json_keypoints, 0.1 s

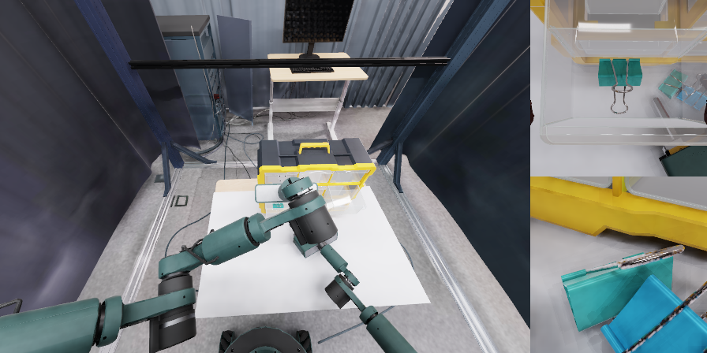R 604 -150 22, 84 43 -34, 46 -89 1, 72. L 577 -52 267, 50 1 -86, 3 -100 0, 62. Base. Camera 261 -2 754, 63 0 -78, 0 -100 0
{"right": {"points": [503.5, -201.4, 62.6, 582.4, -108.6, 21.3, 625.1, -190.4, 22.2]}, "left": {"points": [516.9, -53.5, 370.6, 578.4, -92.9, 266.9, 575.7, -10.7, 266.7]}, "base": [0.0, 0.0, 0.000]}

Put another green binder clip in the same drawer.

{"right": {"points": [512.3, -197.8, 57.5, 591.3, -105.3, 16.1, 633.7, -186.6, 17.1]}, "left": {"points": [516.7, -53.3, 370.7, 578.3, -93.0, 267.0, 575.6, -10.6, 266.7]}, "base": [0.0, 0.1, 0.000]}
